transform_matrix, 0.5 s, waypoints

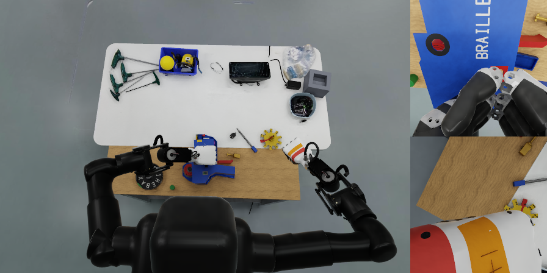R 346 -368 187, -10 18 -98, 86 51 0, 0, tips -40 137 180, -45 164 201, -46 125 145, -65 132 133, -87 137 128. L 314 -26 142, -18 -4 -98, 11 -99 2, 13, tips 36 113 196, 39 162 207, 41 119 149, 61 124 139, 84 127 136. Camera 79 -25 1306, 29 1 -96, 4 -100 0
right matrix: -0.498 0.861 -0.105 0.346 0.841 0.509 0.183 -0.368 0.211 0.003 -0.977 0.187; gripper: 0.000; thumb: -0.040 0.137 0.180; index: -0.045 0.164 0.201; middle: -0.046 0.125 0.145; ring: -0.065 0.132 0.133; little: -0.087 0.137 0.128
left matrix: 0.978 0.109 -0.176 0.314 0.105 -0.994 -0.037 -0.026 -0.179 0.017 -0.984 0.142; gripper: 0.013; thumb: 0.036 0.113 0.196; index: 0.039 0.162 0.207; middle: 0.041 0.119 0.149; ring: 0.061 0.124 0.139; little: 0.084 0.127 0.136

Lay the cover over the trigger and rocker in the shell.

right matrix: -0.499 0.860 -0.104 0.347 0.841 0.510 0.184 -0.368 0.211 0.004 -0.977 0.187; index: -0.045 0.163 0.201
left matrix: 0.984 0.038 -0.171 0.313 0.038 -0.999 -0.007 -0.040 -0.172 0.001 -0.985 0.106; gripper: 0.000; thumb: 0.036 0.112 0.196
